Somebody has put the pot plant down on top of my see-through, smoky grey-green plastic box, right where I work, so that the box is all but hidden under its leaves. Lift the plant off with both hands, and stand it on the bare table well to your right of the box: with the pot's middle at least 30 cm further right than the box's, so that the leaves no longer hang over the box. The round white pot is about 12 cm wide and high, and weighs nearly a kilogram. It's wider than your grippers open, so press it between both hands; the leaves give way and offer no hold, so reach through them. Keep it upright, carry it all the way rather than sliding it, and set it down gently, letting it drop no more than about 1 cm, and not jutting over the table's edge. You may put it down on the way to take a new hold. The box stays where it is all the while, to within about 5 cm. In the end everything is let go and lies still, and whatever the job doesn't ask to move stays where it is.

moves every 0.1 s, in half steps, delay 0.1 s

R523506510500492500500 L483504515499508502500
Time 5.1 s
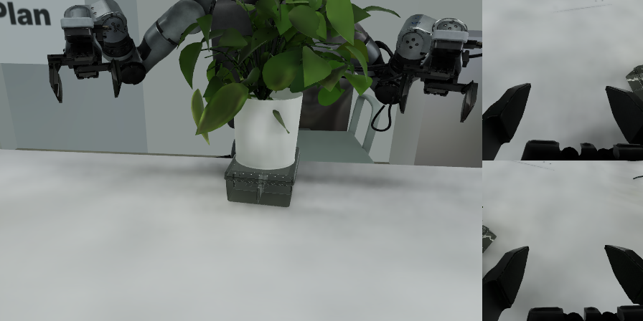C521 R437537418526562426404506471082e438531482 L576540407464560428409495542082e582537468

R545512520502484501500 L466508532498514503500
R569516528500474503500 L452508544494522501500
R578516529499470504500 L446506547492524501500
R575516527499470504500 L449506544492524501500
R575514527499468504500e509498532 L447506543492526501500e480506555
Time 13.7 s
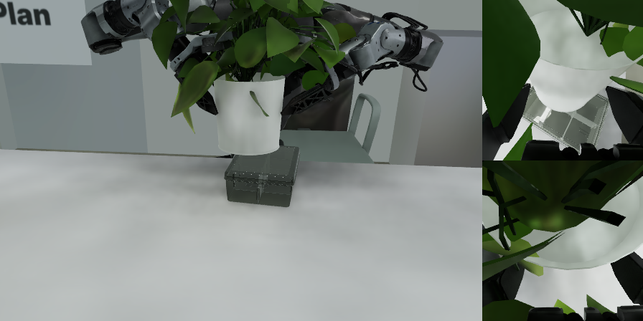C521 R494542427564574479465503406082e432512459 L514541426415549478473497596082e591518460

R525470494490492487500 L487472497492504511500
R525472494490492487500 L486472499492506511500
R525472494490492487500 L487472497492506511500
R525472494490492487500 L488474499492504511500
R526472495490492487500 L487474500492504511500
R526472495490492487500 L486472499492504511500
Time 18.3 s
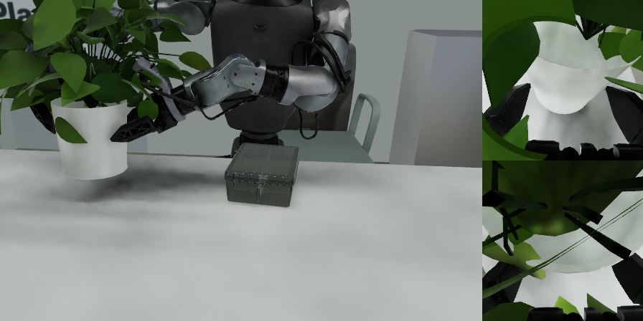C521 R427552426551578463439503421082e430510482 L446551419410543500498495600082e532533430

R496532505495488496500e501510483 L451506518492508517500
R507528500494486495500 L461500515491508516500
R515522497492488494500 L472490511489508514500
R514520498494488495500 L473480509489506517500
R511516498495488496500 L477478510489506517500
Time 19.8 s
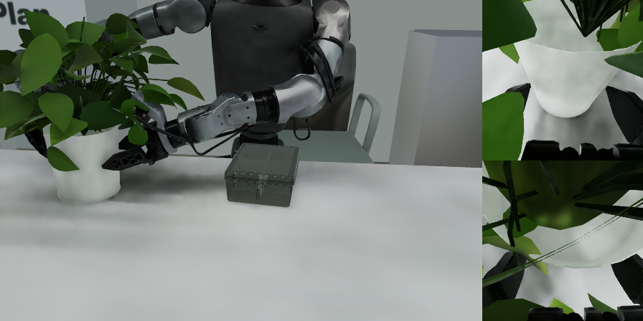C521 R423564426553576462443499418082e430516475 L442563420406535500499497600082e528538435

R504506508e499494492 L497500508496506499500
R504504508e498490496 L495494506494506501500
R505502506 L494492505494506501500
R503500502 L492490504494504501500
R503500502 L492488504494504501500
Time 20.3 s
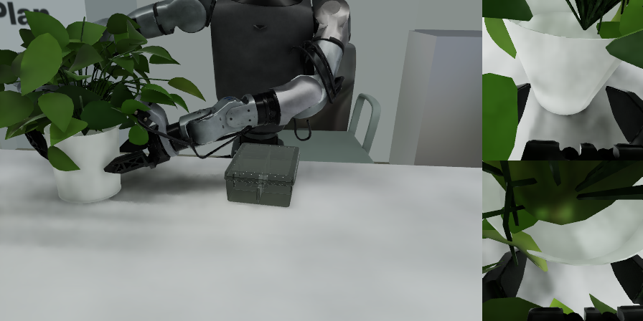C521 R423565427554576463443500418082e430515475 L443565420406535501500496600082e529538436

R503500502 L492488504494504501500
L494488505494504501500
L494488505
L494488505
L494488505
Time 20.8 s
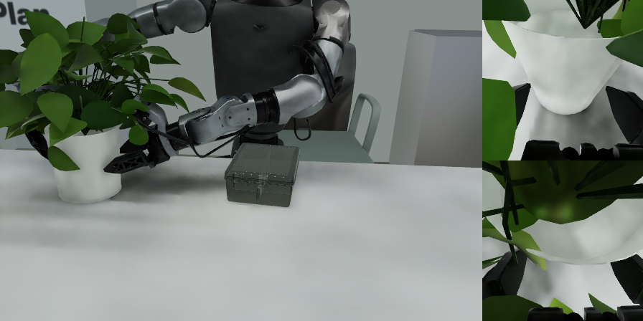C521 R423565427554576463443500418082e430515474 L443565420407537501500498600082e528538435

L495490504
L495490504
L495490504
L495490504
L495492504
L495492504
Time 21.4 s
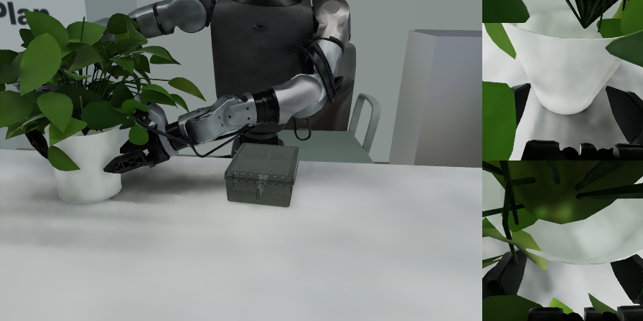C521 R423565427554576464444501417082e430515474 L443565420407537501501499600082e529538435

L496492502
L496494502
L498494503
L498494503
L498494503
L498494503
L498494503
L498496503
L498496503
L498496503
L498496503
L498496503
L498496503
L498496503
L498496503
L498496503
L499496502
L499496502
L499498502
hold
R496500499 L505498496
R487500497 L512498491
R474496508 L530496490
R459494517 L546496490
R449490524498516503500 L555504487503492492500
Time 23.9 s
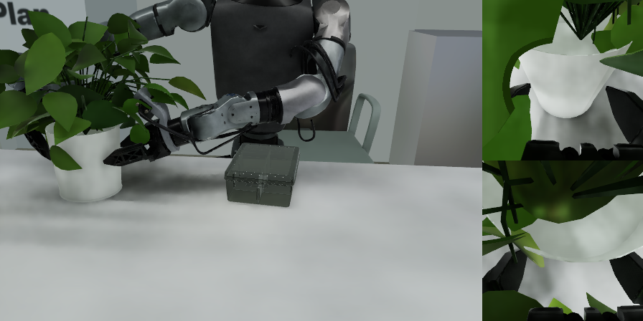C521 R423564428557575466447502415082e431517472 L444560421405532504504501600082e531538434

R446486524499530502500 L563522480507484485500
R446482524497538500500 L569526472507480480500
R443478525497544500500 L574522469506478479500
R439474517493548502500 L579520465506478479500
R440470509490548503500 L584518463506476479500
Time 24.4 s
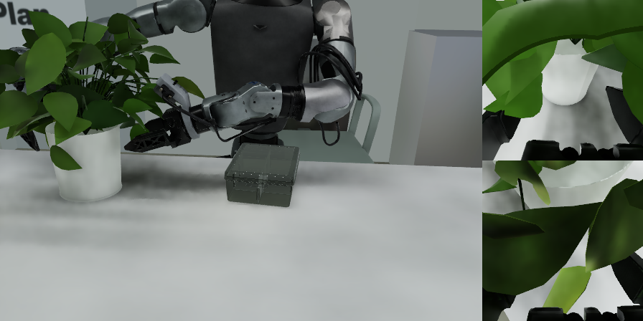C521 R414563435550575457431504427082e430515475 L453555421405532501501501600082e542539432

R437470510490548503500 L587518458506476479500
R435470513490548503500 L588516457506476479500e561504509
R431472515490548503500 L592514452506476479500e562500512
R427472520492550504500 L594512449505476481500
R425474523494550505500 L600512445503476480500
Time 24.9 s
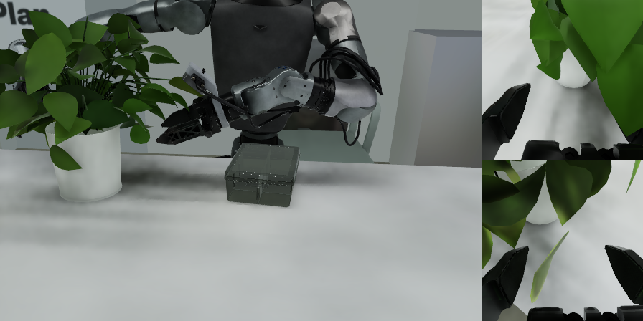C521 R405559440536572441413503451082e430512481 L467551417407536493492499600082e553538432

R428476528495548504500 L600514445506476479500
R441480518495536506500 L577518455506480482500
R443482522496536505500 L577518455506482482500
R445486526499536504500 L581520453506482482500
R445486526499536504500 L585522452506480482500
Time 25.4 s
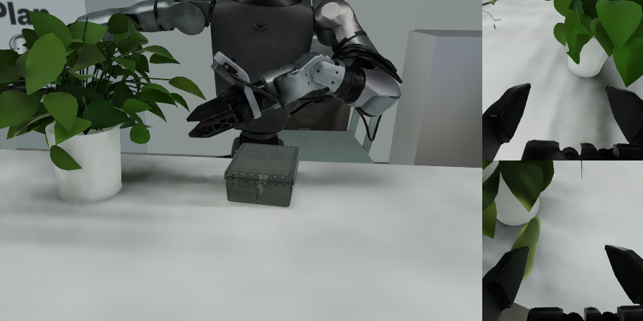C521 R395556443521569431404502473082e430511482 L480547411409539486485500599082e563535433

R451488525499530504500 L573520457508482483500
R456488522499528504500 L566522460508482483500
R459492524502524504500 L563524460506482482500
R466494525505520504500 L558524464505482484500
R469494521505518504500 L553528467505484484500e517498513
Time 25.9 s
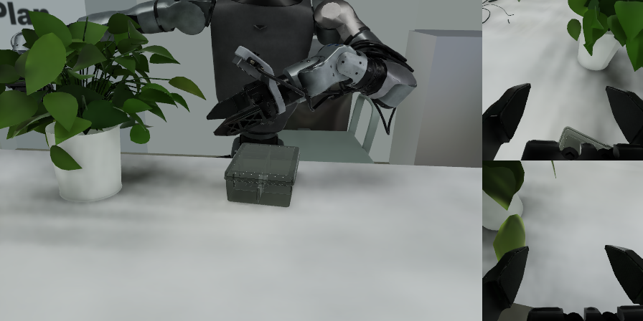C521 R389554446510567427401502488082e430512481 L489544407410541483481499598082e569531434

R472500524508516503500 L549528469507484485500e516500512
R474500521505514504500 L548530466505484484500
R474500521505514504500 L548530466505484484500
R474498518505514504500 L547532468505484484500
R473496515505514504500 L548530466505484484500
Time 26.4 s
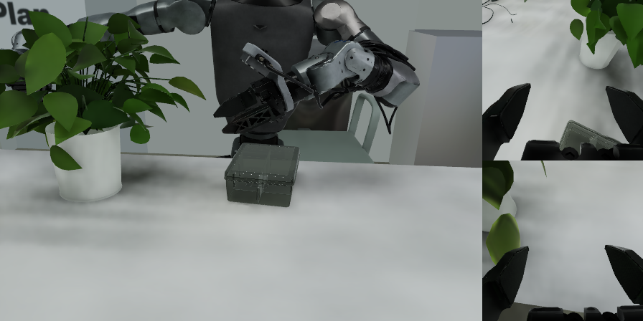C521 R387553448507568427400502493082e430513480 L492543406410541483480499598082e571531435

R479496514504512505500 L547532468507484485500
R480494513504510505500 L543532470507484485500
R480494513504510505500 L539532472505484486500
R482496511504510505500 L536534472507484485500
R482496511504510505500 L536534472505484486500
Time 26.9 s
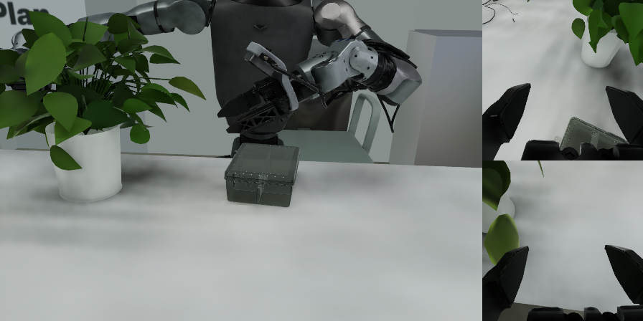C521 R386553448505568427400503496082e430513480 L493543405411541482480499598082e572530435

R486496509504506505500 L536534472507484485500
R492498507 L527526481504488488500
R495498504 L517516488503492492500
L509508494
L505504496
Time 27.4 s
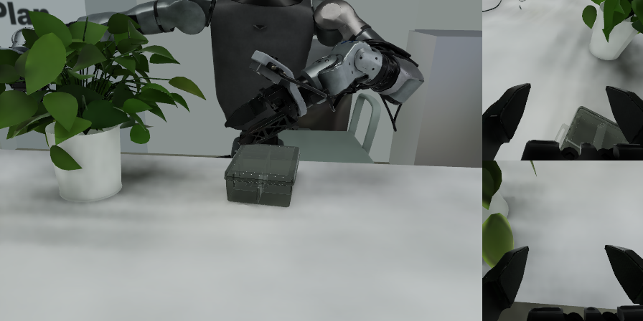C521 R384553449501569427400501499082e430512480 L497547402414547478474498597082e573530436

hold
hold
hold
hold
hold
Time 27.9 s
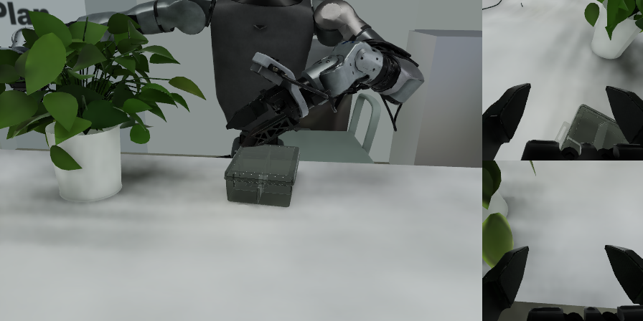C521 R384553449501569427400500499082e430512480 L498547402415548478473498596082e573530436

hold
hold
hold
hold
hold
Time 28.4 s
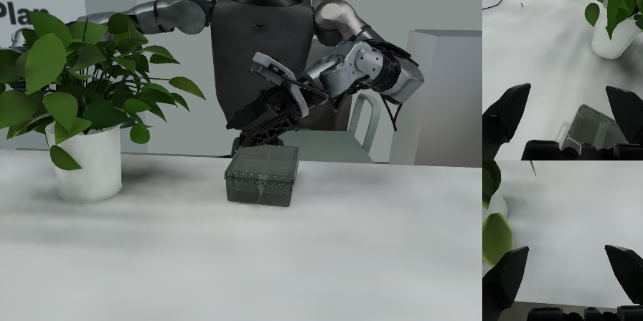C521 R384553449501569427400500499082e430512480 L498547402415548478473498596082e573530436

hold
hold
hold
hold
hold
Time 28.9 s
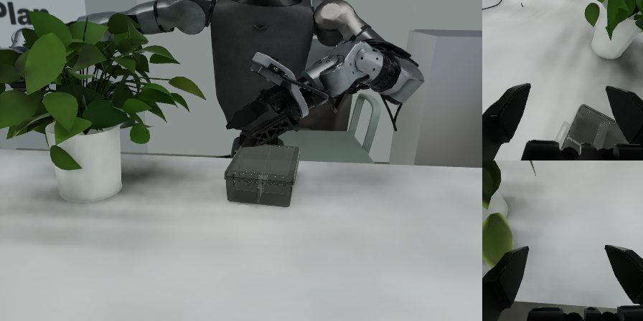C521 R384553449501569427400500499082e430512480 L498547402415548478473498596082e573530436

done
